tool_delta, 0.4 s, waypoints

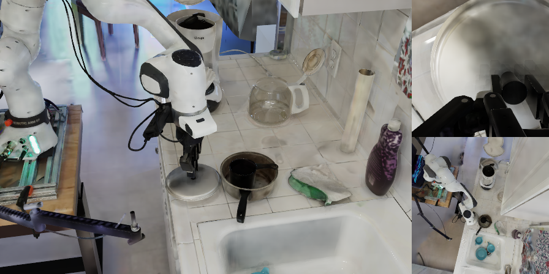R -37 796 941, 2 100 1, 26 -1 97, 22. Camera 870, 0 59 81, 100 0 0

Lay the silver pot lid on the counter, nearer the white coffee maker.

R506502449501502501478
